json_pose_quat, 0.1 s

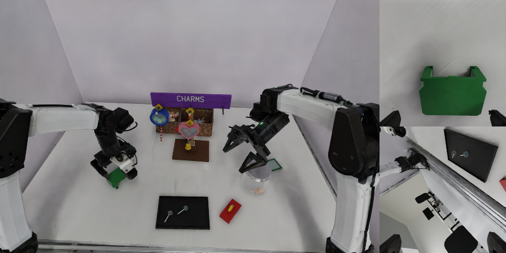R 252 -150 197, -49 73 -48, -15 -61 -77, 89. L 314 242 57, 2 -1 -100, -77 64 -2, 92. Camera -163 -11 691, 75 0 -67, 2 -100 2
{"right": {"position": [0.252, -0.150, 0.197], "rotation": [0.437, -0.859, -0.044, 0.263], "gripper": 0.089}, "left": {"position": [0.314, 0.242, 0.057], "rotation": [0.009, -0.422, 0.906, -0.009], "gripper": 0.092}}

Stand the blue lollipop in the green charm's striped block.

{"right": {"position": [0.252, -0.150, 0.196], "rotation": [0.436, -0.859, -0.044, 0.264]}, "left": {"position": [0.308, 0.248, 0.049], "rotation": [0.003, -0.426, 0.905, -0.002], "gripper": 0.093}}
